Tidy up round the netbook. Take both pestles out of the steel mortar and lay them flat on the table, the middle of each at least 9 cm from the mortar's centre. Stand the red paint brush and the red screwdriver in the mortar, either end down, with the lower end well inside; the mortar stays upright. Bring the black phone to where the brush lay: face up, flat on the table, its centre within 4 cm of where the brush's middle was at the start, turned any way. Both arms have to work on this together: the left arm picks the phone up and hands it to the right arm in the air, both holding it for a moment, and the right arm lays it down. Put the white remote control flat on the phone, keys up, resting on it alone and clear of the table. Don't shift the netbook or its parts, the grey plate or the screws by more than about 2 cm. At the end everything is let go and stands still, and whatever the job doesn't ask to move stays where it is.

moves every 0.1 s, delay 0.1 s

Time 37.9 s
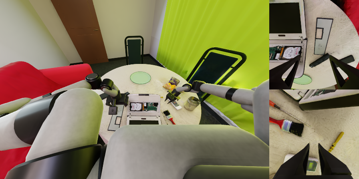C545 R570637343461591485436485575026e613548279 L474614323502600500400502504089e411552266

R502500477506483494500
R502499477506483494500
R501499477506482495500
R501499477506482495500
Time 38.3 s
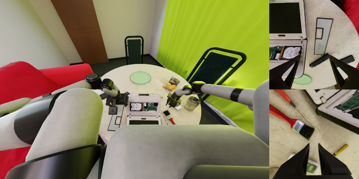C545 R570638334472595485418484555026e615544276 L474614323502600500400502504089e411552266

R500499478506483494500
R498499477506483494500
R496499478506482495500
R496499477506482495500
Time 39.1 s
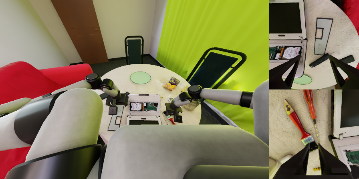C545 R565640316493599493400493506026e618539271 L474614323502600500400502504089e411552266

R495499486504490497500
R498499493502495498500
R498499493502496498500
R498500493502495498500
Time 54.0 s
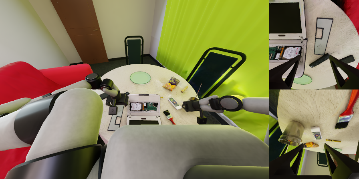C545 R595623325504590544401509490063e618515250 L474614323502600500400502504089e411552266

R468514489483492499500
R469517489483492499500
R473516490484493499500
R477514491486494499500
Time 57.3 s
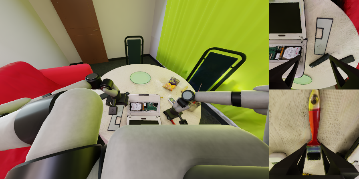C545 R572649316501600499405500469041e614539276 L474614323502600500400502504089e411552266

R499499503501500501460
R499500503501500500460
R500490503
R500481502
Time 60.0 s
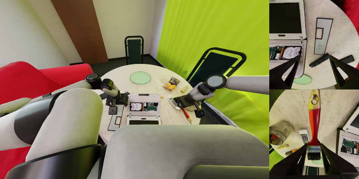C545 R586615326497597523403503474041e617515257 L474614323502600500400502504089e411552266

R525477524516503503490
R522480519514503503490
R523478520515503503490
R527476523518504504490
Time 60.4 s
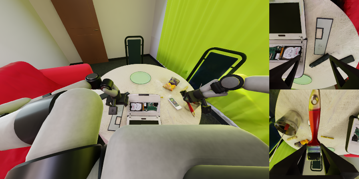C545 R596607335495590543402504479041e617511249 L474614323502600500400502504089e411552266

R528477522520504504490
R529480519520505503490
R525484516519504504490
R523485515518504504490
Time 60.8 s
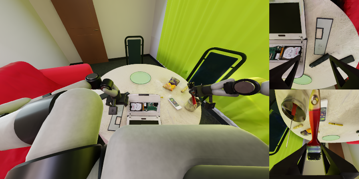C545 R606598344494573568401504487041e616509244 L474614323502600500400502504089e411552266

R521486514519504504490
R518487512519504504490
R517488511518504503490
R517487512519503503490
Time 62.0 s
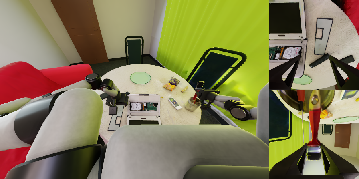C545 R620605349499537593400500499041e620521252 L474614323502600500400502504089e411552266

R497517499
R497518499
R496515499
R497509500
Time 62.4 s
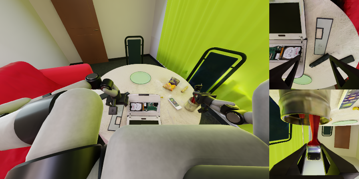C545 R621612348499537593400500499041e620525255 L474614323502600500400502504089e411552266

R497506501
R498505502
R497505502
R496504502
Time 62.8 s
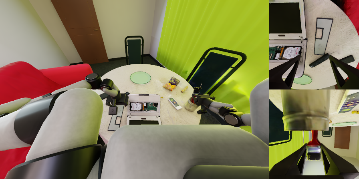C545 R621615347499538593400500499041e620527256 L474614323502600500400502504089e411552266

R497504502
R498504502
R498504502
R497501503
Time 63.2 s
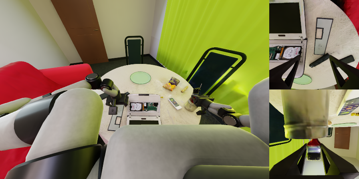C545 R621617347499538593400500499041e620529257 L474614323502600500400502504089e411552266

R497499503
R497498503
R497498503
R497498503
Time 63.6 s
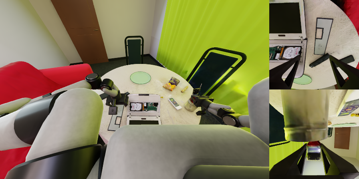C545 R620617347499537593400500499041e620529257 L474614323502600500400502504089e411552266

R498499502
hold
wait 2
R500499501500500500517
R500500500500500500517
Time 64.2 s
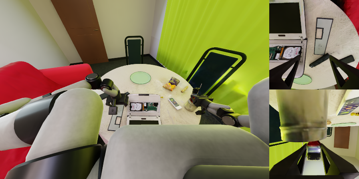C545 R620617348498536593400499499042e620530257 L474614323502600500400502504089e411552266

R500500500500500500516
R500500500500500500505
hold
hold
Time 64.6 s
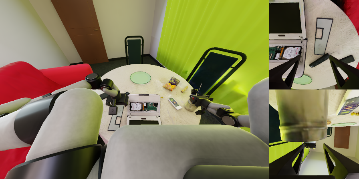C545 R620617348498536593400500499057e620530257 L474614323502600500400502504089e411552266

hold
R500495491
R500491481
R499482472498501501533
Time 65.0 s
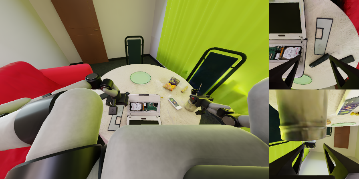C545 R619617344498537593400499498057e620527255 L474614323502600500400502504089e411552266

R499473473497503502533
R490474486494506506521
R482484495490508510500
R475488500488509512500
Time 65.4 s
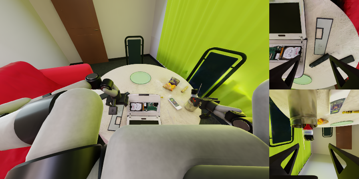C545 R616610337500543590400493504089e619519249 L474614323502600500400502504089e411552266

R473489500487509512500
R477488499487509512500
R476487499488509512500
R475487501489509512500
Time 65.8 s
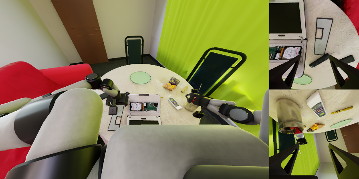C545 R603607337502562579405475521089e617512244 L474614323502600500400502504089e411552266

R473488500488508512500
R474489499487508512500
R474488499488509512500
R473488499488509513500
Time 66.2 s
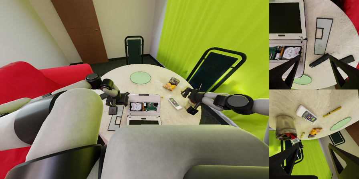C545 R593604337499575566415465539089e617510243 L474614323502600500400502504089e411552266

R470489499488508513500
R470489500488508513500
R467490500487507513500
R468490499487507513500
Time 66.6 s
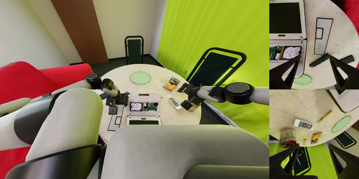C545 R583601336493585552428459557089e617509244 L474614323502600500400502504089e411552266

R467489499488507513500
R467489499488507513500
R467489499488507513500
R468489500488507513500
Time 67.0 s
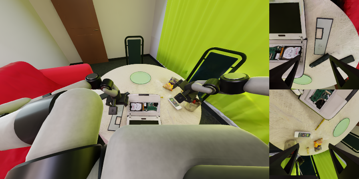C545 R571598336482591538444459572089e617510248 L474614323502600500400502504089e411552266

R469489499488508513500
R469489500488508513500e496499514
R471490500488508513500e495498514
R471487503489508512500
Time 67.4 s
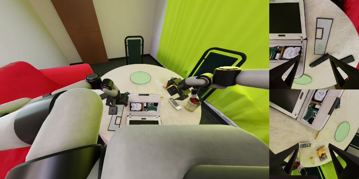C545 R560595335470592525459464584089e617511253 L474614323502600500400502504089e411552266

R469484503490508512500
R471489499488508513500
R472491499487508513500
R472491501487509512500
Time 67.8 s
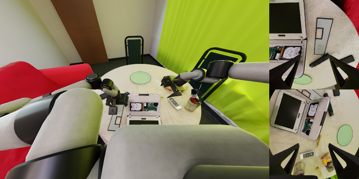C545 R548589336454588514477473594089e616512259 L474614323502600500400502504089e411552266

R470493498487508513500
R481495498492504508500
R486496499493504507500
R485495500492506507500
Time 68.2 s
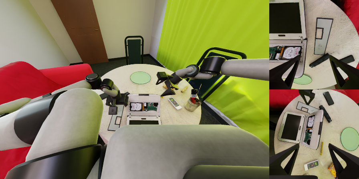C545 R539587336444583506488484598089e615514264 L474614323502600500400502504089e411552266

R482495499492506508500
R488497499496503505500
R492498501497503504500
R492497502496504504500
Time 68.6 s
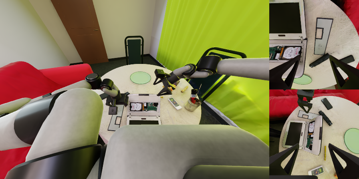C545 R534586335438578503494492600089e615516266 L474614323502600500400502504089e411552266

R491496501496503504500
R492497501497502504500
R493497501497503503500
R494498501497503503500
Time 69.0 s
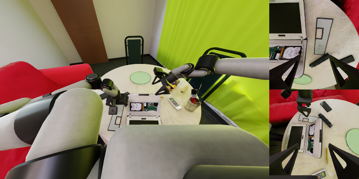C545 R531585335434575501498497600089e615517268 L474614323502600500400502504089e411552266

R493497501498502503500
R494498501498502503500
R496498500499502502500
R498499501
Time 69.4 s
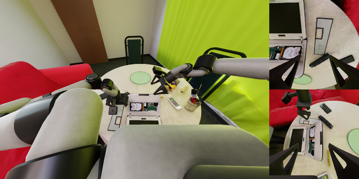C545 R529584335432573500500500600089e615517269 L474614323502600500400502504089e411552266

hold
hold
hold
L497501504498495498500e500500500
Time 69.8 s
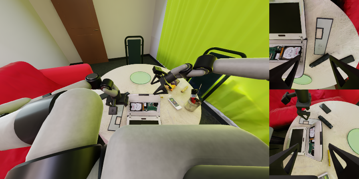C545 R529584335432573501501500600089e615517269 L474614323502600500400502504089e411552266

L488503515493483493500e500499500
L477504530489468486500e500499500
L467502541488460484500e499499500
L467500539490462484500e500499500
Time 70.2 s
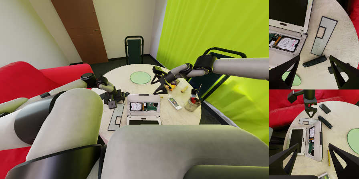C545 R529584336432573501501500600089e615517269 L467615333519598491407515466089e411551266

L476499528494474489500e500499500
L490497514499489495500e500499500
L500499503500498498500
L502499501
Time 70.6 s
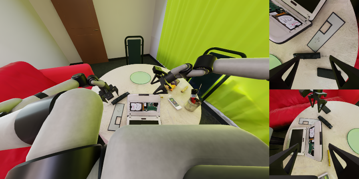C545 R529584336432573501501500600089e615517269 L460615340530595491419520445089e411551266

L502499500
L502499500
L502499500
hold
L499500504500497498500e500500500
L493502512498489495500e501503501
L483505525496477492500e502508501
L473508535494468488500e503512502
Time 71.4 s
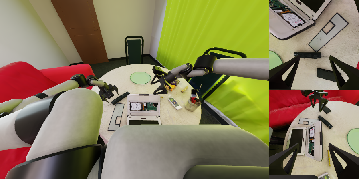C545 R529584336432573501501500600089e615517269 L458616345537593494430524433089e411553266

L464511541494461485500e505515503
L453517541492456483500e506517503
L445522537491453482500e506518503
L439530528489453483500e507518503
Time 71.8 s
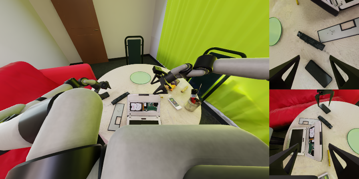C545 R529584336432573501501500600089e615517269 L440621362556582514487525404089e413559268

L438534518489455484500e507518503
L442534508489459485500e507516503
L451533500490465487500e506513502
L463528495492473491500e505510502
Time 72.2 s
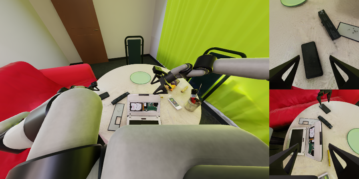C545 R529584336432573501501500600089e615517269 L416634367557574536547506412089e416564269

L479518496495484495500e503507501
L492507498498494498500e502503501
L498501500
hold
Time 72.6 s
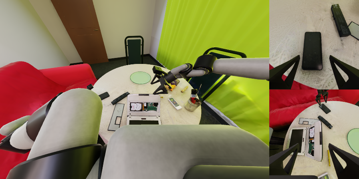C545 R529584336432573501501500600089e615517269 L411639366555573540558500419089e417567269

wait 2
L499502501
L499503502
L500503503
L501503503
